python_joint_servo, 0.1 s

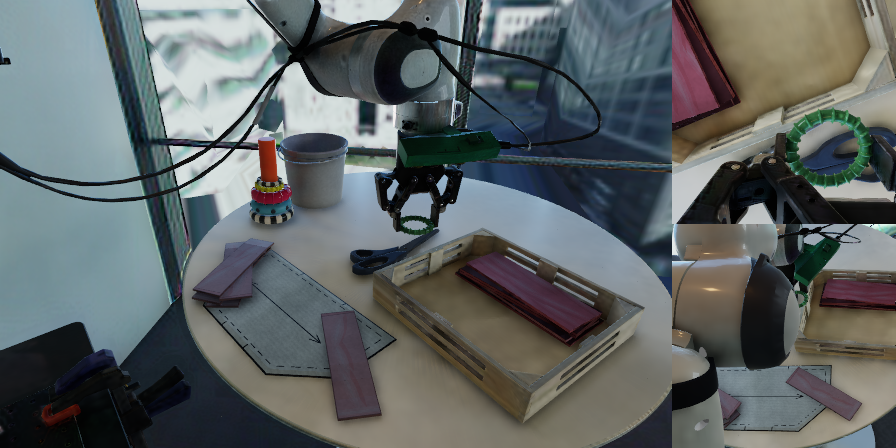R joints -9 37 9 -92 -7 131 -57, 701 -21 122, 2 -2 -100, -87 48 -3, 62. Camera 202 -431 463, 54 69 -47, 78 -62 -1
arm.servo_j([-0.154, 0.652, 0.152, -1.611, -0.122, 2.284, -0.999])
arm.gripper.move(0.062)

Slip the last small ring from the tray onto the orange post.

arm.servo_j([-0.111, 0.562, 0.172, -1.655, -0.095, 2.217, -0.910])
arm.gripper.move(0.021)
